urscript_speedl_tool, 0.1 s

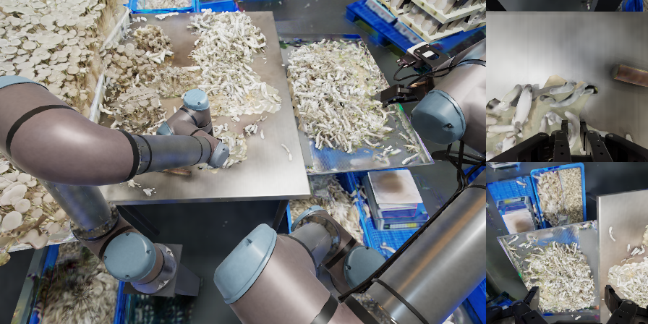R 405 503 460, 4 88 46, -100 0 9, 88. L -147 901 561, -1 100 0, -100 -1 -2, 19. Camera 931, 0 87 50, 100 0 0

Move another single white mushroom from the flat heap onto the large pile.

speedl(in_tool([0.000, 0.000, 0.000, 0.00, 0.00, 0.00]), a=5) # right
rq_move(0) # right
speedl(in_tool([-0.030, -0.002, -0.095, 0.00, 0.00, 0.00]), a=5) # left
rq_move(201) # left
